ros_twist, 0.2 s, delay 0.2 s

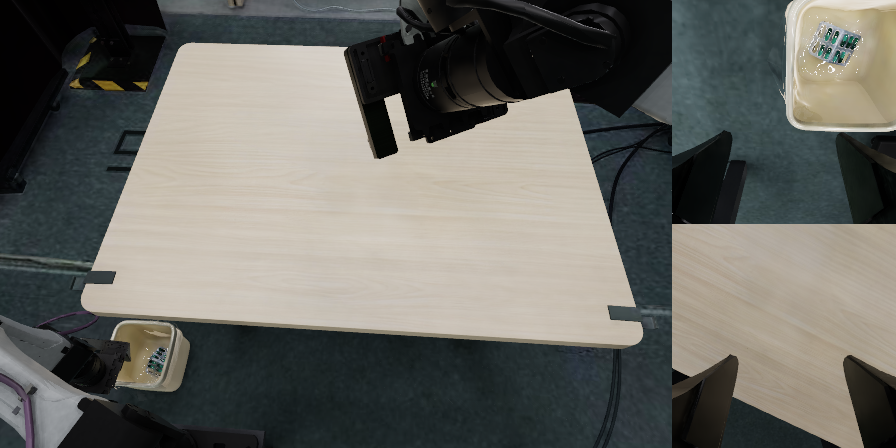R 344 51 227, 61 30 -73, 45 -89 0, 87. L 126 616 -377, -3 29 -96, 100 1 -2, 86. Camera 26 105 561, 49 5 -87, 7 -100 -2

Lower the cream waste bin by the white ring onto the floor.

right_twist: {linear: {x: 0.000, y: 0.000, z: 0.000}, angular: {x: 0.00, y: 0.00, z: 0.00}}
right_gripper: {position: 0.087}
left_twist: {linear: {x: -0.002, y: -0.002, z: 0.000}, angular: {x: 0.01, y: 0.00, z: -0.02}}
left_gripper: {position: 0.087}
